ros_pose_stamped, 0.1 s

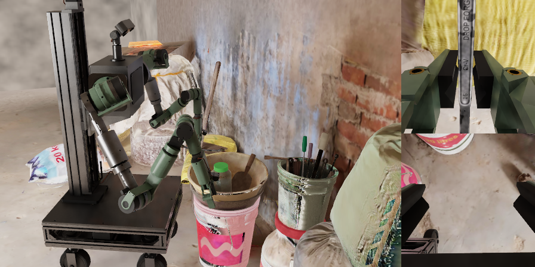R 420 -441 625, 30 6 -95, 0 -100 -6, 73. L 276 390 498, 2 0 -100, -8 -100 -1, 14. Camera 505 -1776 1384, -9 93 -34, 100 10 0
right_pose: {position: {x: 0.4196, y: -0.4413, z: 0.6250}, orientation: {x: -0.988, y: 0.003, z: -0.151, w: 0.029}}
right_gripper: {position: 0.0727}
left_pose: {position: {x: 0.2758, y: 0.3902, z: 0.4981}, orientation: {x: -0.999, y: 0.038, z: -0.008, w: 0.002}}
left_gripper: {position: 0.0135}

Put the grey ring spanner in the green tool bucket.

right_pose: {position: {x: 0.4366, y: -0.4179, z: 0.6412}, orientation: {x: -0.981, y: -0.025, z: -0.183, w: 0.061}}
right_gripper: {position: 0.0692}
left_pose: {position: {x: 0.3115, y: 0.3659, z: 0.5389}, orientation: {x: -0.998, y: 0.055, z: -0.035, w: -0.004}}
left_gripper: {position: 0.0000}
